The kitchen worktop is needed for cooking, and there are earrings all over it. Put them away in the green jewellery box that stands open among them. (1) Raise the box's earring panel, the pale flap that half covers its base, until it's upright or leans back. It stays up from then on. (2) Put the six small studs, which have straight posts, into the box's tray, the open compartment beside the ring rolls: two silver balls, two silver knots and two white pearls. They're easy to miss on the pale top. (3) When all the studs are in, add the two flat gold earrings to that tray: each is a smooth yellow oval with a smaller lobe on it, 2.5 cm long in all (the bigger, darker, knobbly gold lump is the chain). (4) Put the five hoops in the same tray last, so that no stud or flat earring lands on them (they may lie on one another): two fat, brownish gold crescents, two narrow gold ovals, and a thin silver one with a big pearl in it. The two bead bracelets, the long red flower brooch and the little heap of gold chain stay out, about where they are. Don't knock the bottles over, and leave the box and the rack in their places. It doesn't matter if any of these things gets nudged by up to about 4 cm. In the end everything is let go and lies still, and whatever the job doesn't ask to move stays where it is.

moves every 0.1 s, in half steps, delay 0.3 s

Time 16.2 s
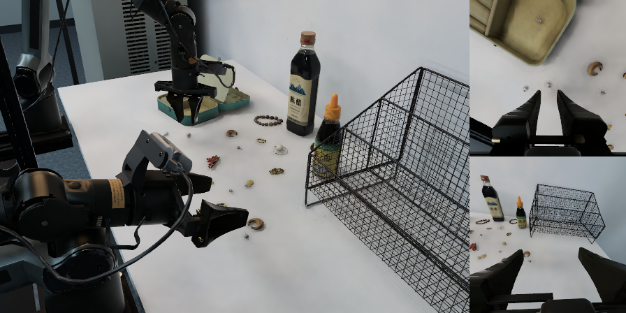C532 R497590371585530543548486414100 L471617478501600499596499473027

L502518499
L504534501
L502532501
L499532502
L498530501
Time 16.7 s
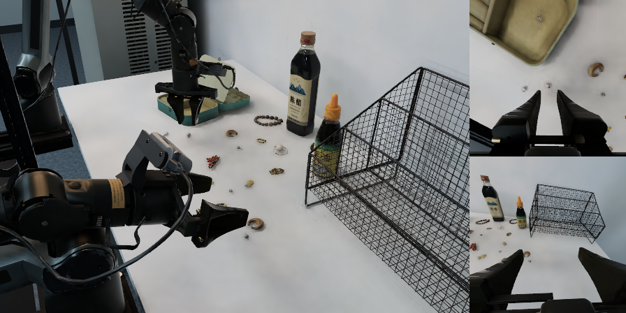C532 R497590371585530543548486414100 L472619478502600499596498474027

L498528501
L498524501
L498520501
L496520501
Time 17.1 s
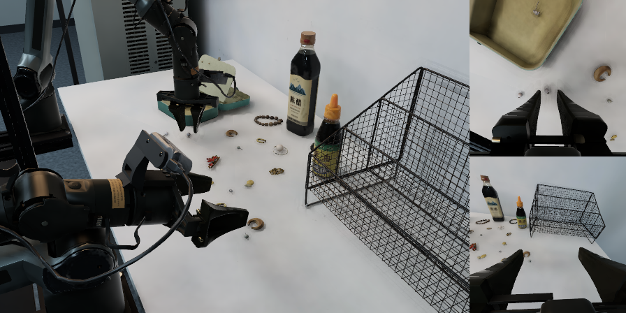C532 R497590371585530543548486414100 L472623478501600499596498474027

L496520499
L496516499
L496512499501500502495
L498510499501500502495
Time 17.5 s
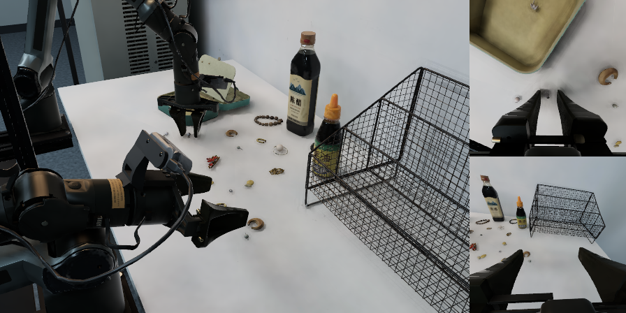C532 R497590371585530543548486414100 L472626478502600499597498474027

L496508499501500502492
L496508499501500502492
L496506499501500502492
L496504499501500502493
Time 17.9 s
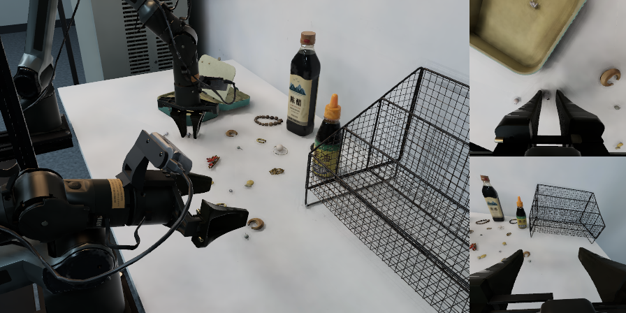C532 R497590371585530543548486414100 L472626478502600500597498474020

L496504499501500502494
L496506499501500502495
L494506500501500502495
L494506500501500502495
